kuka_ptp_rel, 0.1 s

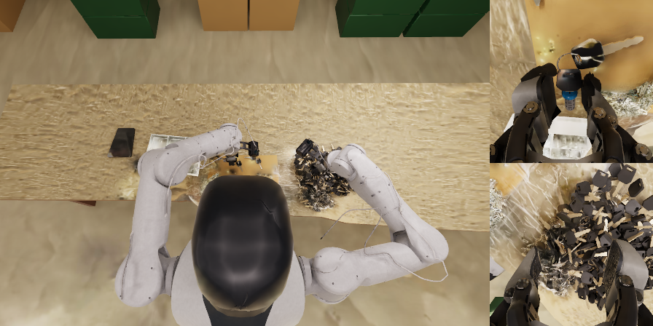R joints -16 -13 18 -111 -11 -14 66, 410 -300 152, 26 26 -93, 75 -66 3, 68. L joints -22 -93 54 -66 -14 -30 -41, 463 49 64, 1 0 -100, -100 -6 -1, 24. Camera 68 -20 1160, 33 1 -94, 0 -100 -1

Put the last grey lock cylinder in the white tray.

R: GRIP(68.0)
L: PTP_REL {A1 -0.58, A2 1.27, A3 0.42, A4 -1.48, A5 2.36, A6 0.13, A7 2.05}
L: GRIP(0.0)
